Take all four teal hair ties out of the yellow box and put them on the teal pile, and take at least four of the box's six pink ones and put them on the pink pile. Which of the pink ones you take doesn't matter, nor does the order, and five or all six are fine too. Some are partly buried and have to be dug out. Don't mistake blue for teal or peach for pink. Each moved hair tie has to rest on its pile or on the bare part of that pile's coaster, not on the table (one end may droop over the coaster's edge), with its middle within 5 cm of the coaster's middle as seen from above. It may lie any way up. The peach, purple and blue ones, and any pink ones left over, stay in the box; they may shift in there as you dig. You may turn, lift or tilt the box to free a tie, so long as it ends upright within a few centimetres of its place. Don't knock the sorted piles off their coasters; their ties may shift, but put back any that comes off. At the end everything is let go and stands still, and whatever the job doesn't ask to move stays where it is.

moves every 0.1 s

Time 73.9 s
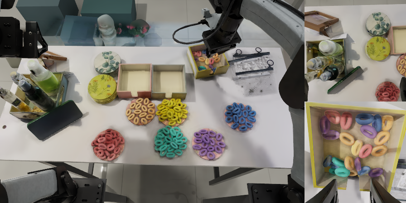C564 R548649365496599510596501530036 L427592328502587549600500496098

R500485503504502500500
R500488503503502500500
R499493502
R498497501
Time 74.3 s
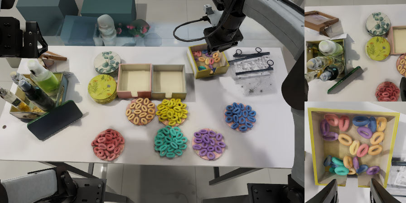C564 R549647365496599512596500528036 L427592328502587549600500496098

R498497502
R498497501
R498498502
hold
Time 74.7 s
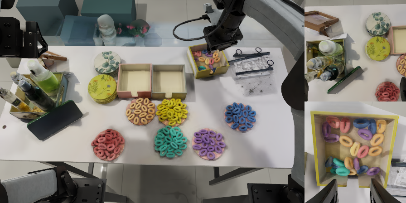C564 R548646366496599514596500527036 L427592328502587549600500496098

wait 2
R500502499
hold
R501504500500493500500
R502505501500486500500
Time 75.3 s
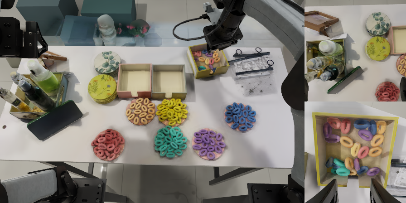C564 R548645366496599514596500529036 L427592328502587549600500496098

R503508500499478499500
R503510501499473499500
R502512501500470499507
R503514502499469500507
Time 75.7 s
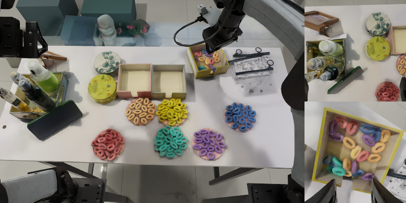C564 R547645367494599515586497551041 L427592328502587549600500496098

R505517500498469500500
R507519499497469499500
R507521499497469499500
R506523499496468499500
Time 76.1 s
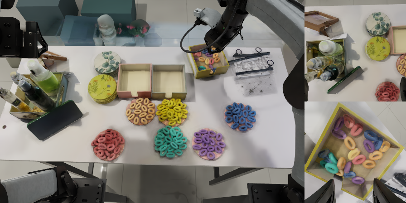C564 R548645368492598515567494574042 L427592328502587549600500496098

R506525499496468499500
R506527500496468500500
R506526500496468500495
R505525501496468500495
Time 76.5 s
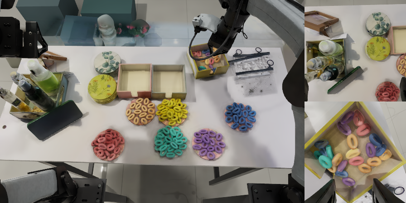C564 R550648368490599512543493590040 L427592328502587549600500496098

R504523502497468500494
R504522502497468500495
R505521501497468501500
R505521502497469501500
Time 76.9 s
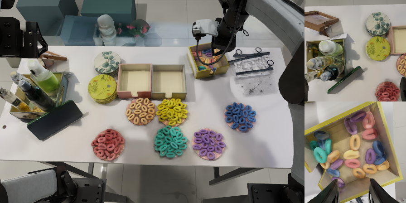C564 R550650369489599510518492598034 L427592328502587549600500496098

R505522502497469501500
R504522502497469501500
R504522501497470501500
R504522501497472501500
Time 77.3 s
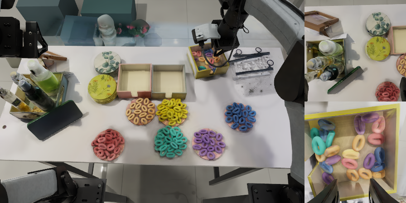C564 R551653370488599506486492599034 L427592328502587549600500496098

R504519500497480501500
R504518499497487502500
R503516499497493502500
R503516498496496502500
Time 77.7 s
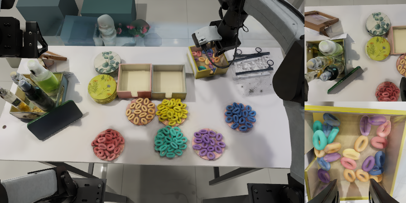C564 R551653370488599505473492596034 L427592328502587549600500496098

R504516497495498502500
R503516498495499502500
R503514499496499502500
R501509499
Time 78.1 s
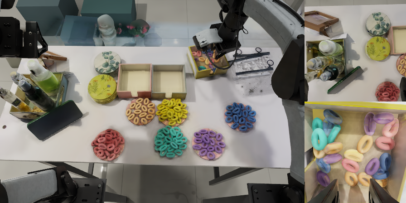C564 R552657370487599502472495596034 L427592328502587549600500496098

R499502499
hold
hold
hold
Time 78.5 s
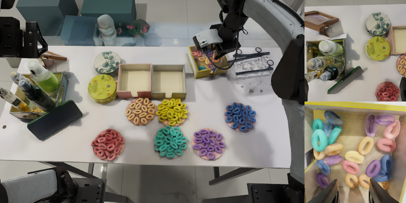C564 R552657370486599501471495596034 L427592328502587549600500496098

hold
R501507499499501499500
R502514498497502498500
R502514498497502498500
R502517498496502498500
R502516499497502498500
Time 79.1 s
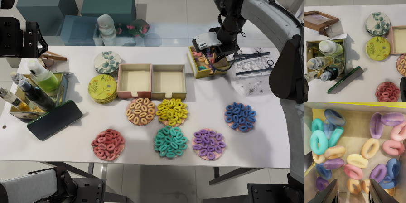C564 R552661369487599498471498596034 L427592328502587549600500496098

R502513500498502498500
R502511500498502498500
R502510501499502498500
R502511501499502498500
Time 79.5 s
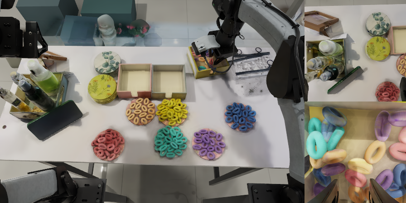C564 R552664369487599496471501596034 L427592328502587549600500496098

R502511501499502498500
R502512501498502498500
R502510501499502498500
R501506502
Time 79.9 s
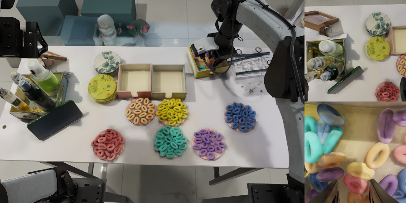C564 R552667369488599494471502596034 L427592328502587549600500496098

R502503501
R502503500500502499495
R502503501500502499495
R502503500499502499494
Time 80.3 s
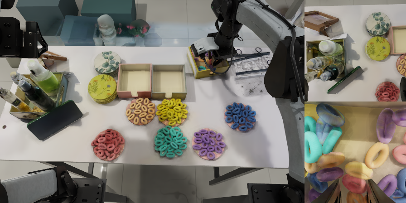C564 R552667369488599494471502596030 L427592328502587549600500496098

R502503499499502499494
R501503501500502499494
R502502500500501499494
R502502499500501499495
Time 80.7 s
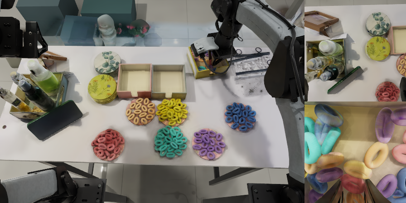C564 R552667369488599494473502596025 L427592328502587549600500496098

R502503499499500499495
R502503499499500499507
R502502499
R501502500
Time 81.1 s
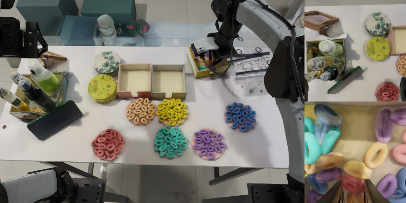C564 R552667369488599494473502596024 L427592328502587549600500496098

R501502499
R501502499
R500502500
R501502499
hold
hold
R501502500
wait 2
R500493502502500500500
R499484504504500501500
R499472504506500501500
R499460504509500502500
R499448504512501502500
R498435503513502503500
R497437503511514502500
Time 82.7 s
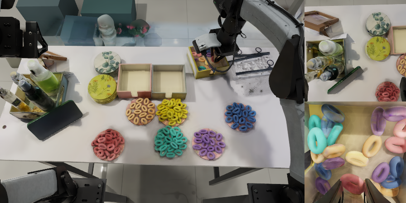C564 R553660370488599500475497597024 L427592328502587549600500496098

R495447501507524502500
R495458498502532501500
R492462498501536501500
R490462503503534502500
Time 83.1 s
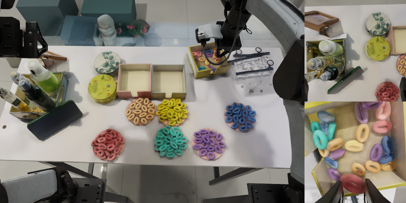C564 R554653369491600501505499600024 L427592328502587549600500496098

R490468502503530502500
R489474502503519502500
R489479501504511502500
R489483501504505502500
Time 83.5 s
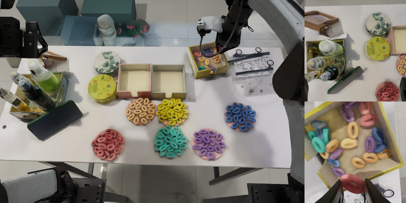C564 R554649369491600503525499597024 L427592328502587549600500496098

R490485499503502501500
R490485499503500501500
R490485500503499501500
R491486501504499502500
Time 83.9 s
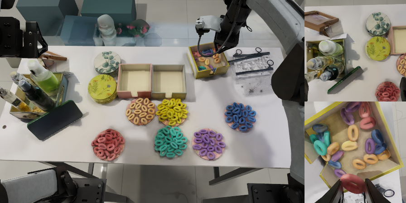C564 R553648369492600504526499596024 L427592328502587549600500496098

R495489500503499502500
R498491499
R499491499
R499492499
R499492499
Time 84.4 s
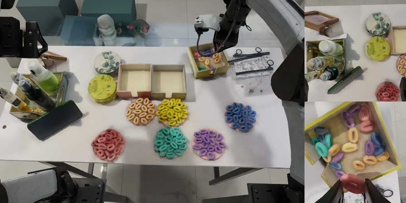C564 R552647369491599505526497597024 L427592328502587549600500496098

R499494499
hold
R500504498
R500504498
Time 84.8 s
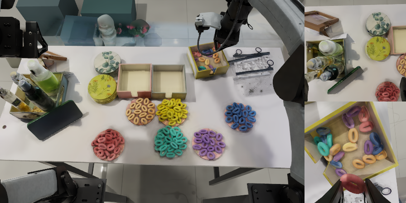C564 R552646369490599506526497597024 L427592328502587549600500496098

R500503499
hold
hold
R491501493500502500500
R481502485500504500500
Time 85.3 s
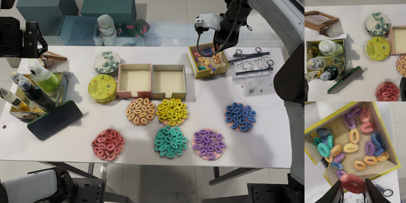C564 R552646369490599506526497596024 L427592328502587549600500496098

R465502469498507501500
R453500460498510501500
R447499455498512501500
R447501454498515501500
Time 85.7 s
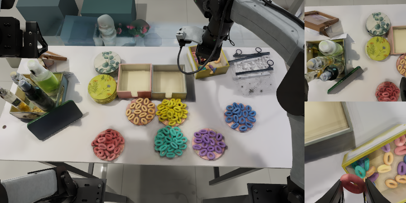C564 R535647355489599505531499595024 L427592328502587549600500496098

R450503454498516501500
R452504455497517501500
R452504456497518501500
R451504457498518501500
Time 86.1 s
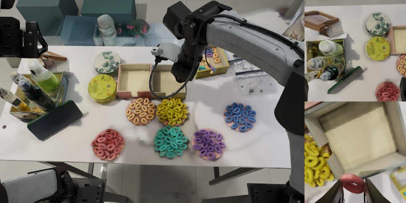C564 R516648339487599504541502591024 L427592328502587549600500496098

R451504456498518500500
R452503456498518500500
R452503458499519500500
R451505460499519500500
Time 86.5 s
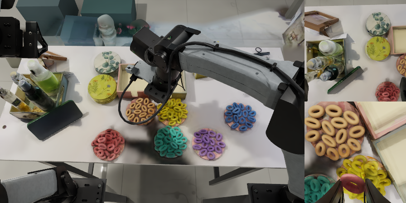C564 R499649321486599502551506586024 L427592328502587549600500496098

R450506462499519500500
R447508464500519500500
R448514464499519499500
R449516463499519498500
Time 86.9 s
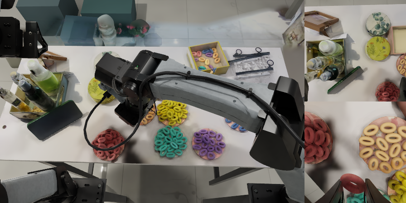C564 R482648307482598503560509580024 L427592328502587549600500496098

R455517468499518498500
R460517474500517498500
R471525484501513498500
R479534492502510497500
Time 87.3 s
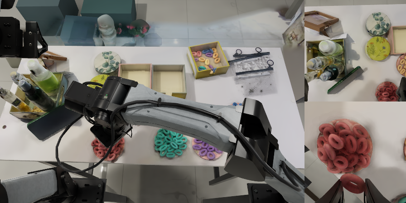C564 R468651294482598501569511571024 L427592328502587549600500496098

R489537499502507496500
R493535503503505497500
R497525505503503497500
R504521504502502495500
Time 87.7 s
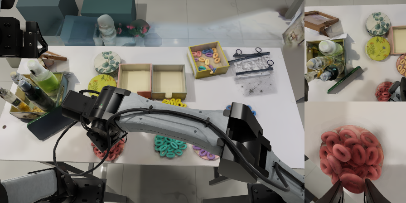C564 R464656293480598503571513569024 L427592328502587549600500496098

R505520503502502494514
R505520503502502494508
R505520503502502495500
R505520503502501495500
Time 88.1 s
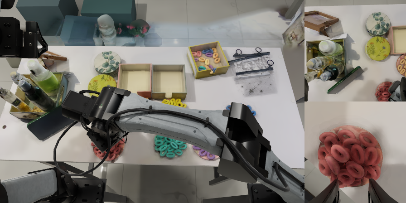C564 R465657294481598503572511568033 L427592328502587549600500496098

R505518502502501495500
R503513501501501496500
R501506501
hold
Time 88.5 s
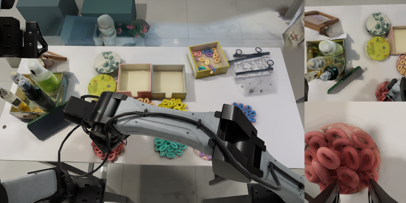C564 R466662294486599504573507568033 L427592328502587549600500496098

R499496501
R498495501
R498495500
R498495500
R498495501
R497495501
R497495501
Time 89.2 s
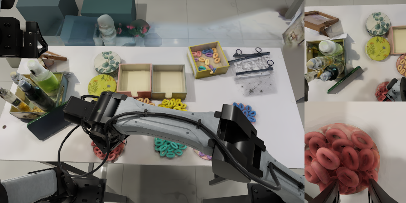C564 R465661294486599505573507568033 L427592328502587549600500496098

R498496500
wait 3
R501489499501500502500
R500477500501500505500
R509467506501501505500
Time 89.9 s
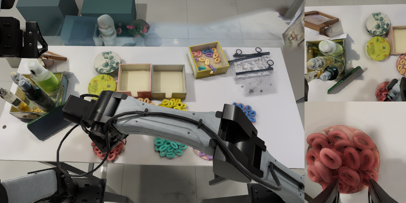C564 R465660294485599505573508568033 L427592328502587549600500496098

R518456514502503507500
R532464525500506504510
R545477539498509501510
R554492546497511498505
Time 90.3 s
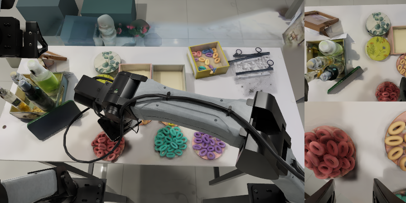C564 R475650302483598507578509562042 L427592328502587549600500496098

R557499545496510497500
R555498540496508497500
R552494539496507498500
R553492538496507498500
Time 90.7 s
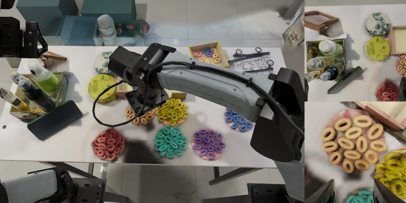C564 R493652318490599505587506550042 L427592328502587549600500496098

R555494538496507498500
R555495537496507498500
R555495537495507498500
R554495537495507498495
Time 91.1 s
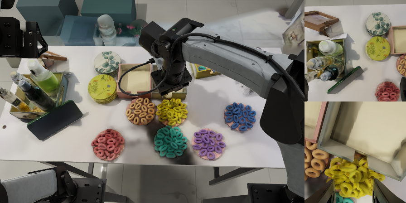C564 R511652331496600501592504538041 L427592328502587549600500496098

R552495539496507498495
R548496543498506499495
R549502543497506498500
R547508539495506497500
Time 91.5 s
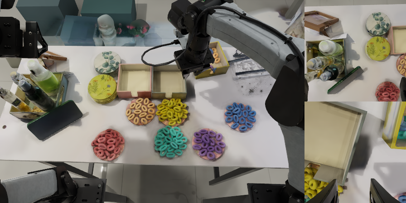C564 R528649345499600497596502527036 L427592328502587549600500496098

R545509537495506497500
R536511531497504498500
R529514526
R523519519
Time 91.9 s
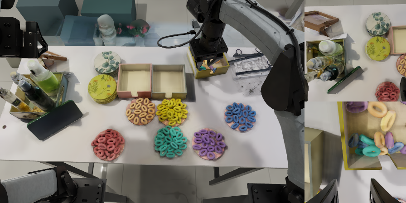C564 R539652354500600494598501520036 L427592328502587549600500496098

R520523515
R514519510
R511516504498498498500
R508513500498498498500
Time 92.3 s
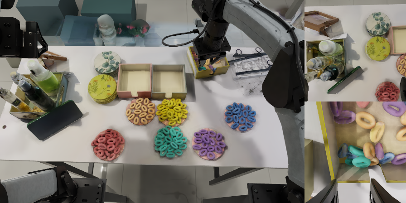C564 R542654357500600495598501520036 L427592328502587549600500496098

R507513500498498498500
R507512499498498498500
R507512498497498498500
R506510499497499499500
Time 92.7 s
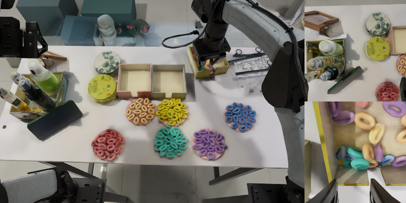C564 R542655358501600495598501522036 L427592328502587549600500496098

R505508499
R504504499
hold
hold
